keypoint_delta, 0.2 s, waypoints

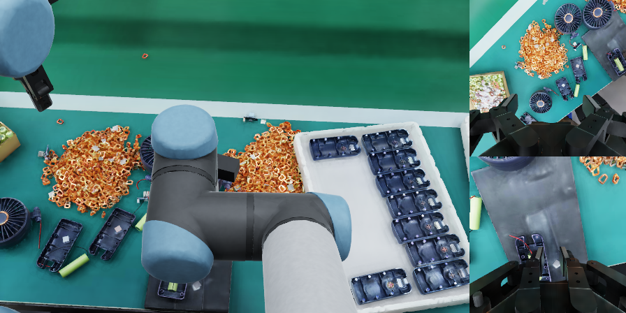R -60 770 327, 0 100 -8, 95 -2 -30, 21. L -286 536 463, 0 100 -1, 71 -1 -71, 85. Camera 838, 0 84 55, 100 0 0

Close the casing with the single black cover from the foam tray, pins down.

R590503546485495478475493458 L501500500
